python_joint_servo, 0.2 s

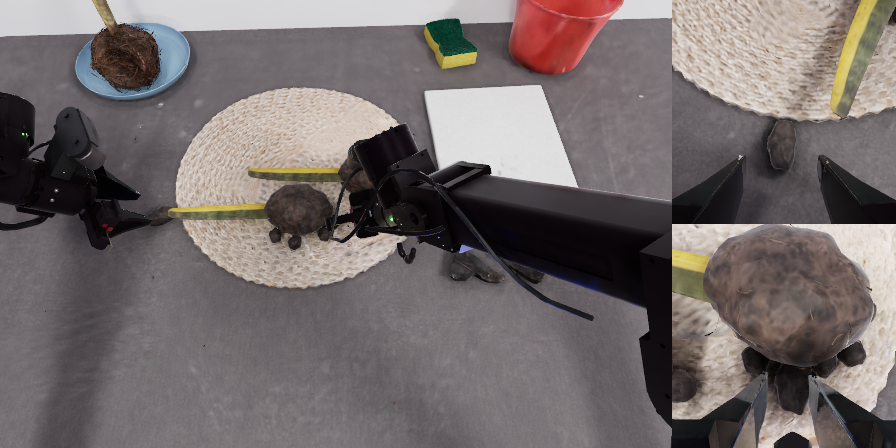R joints 30 121 82 -16 12 14, 464 -77 22, 56 11 -82, 20 -98 1, 25. L joints 6 122 88 -41 35 63, 460 259 45, 28 -54 -79, -88 -48 2, 47. Camera 75 -4 602, 53 -1 -84, -3 -100 0
right.servo_j([0.520, 2.117, 1.423, -0.273, 0.205, 0.242])
right.gripper.move(0.025)
left.servo_j([0.112, 2.122, 1.539, -0.710, 0.612, 1.096])
left.gripper.move(0.047)

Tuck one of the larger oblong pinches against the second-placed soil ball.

right.servo_j([0.521, 2.115, 1.417, -0.272, 0.203, 0.242])
right.gripper.move(0.026)
left.gripper.move(0.046)
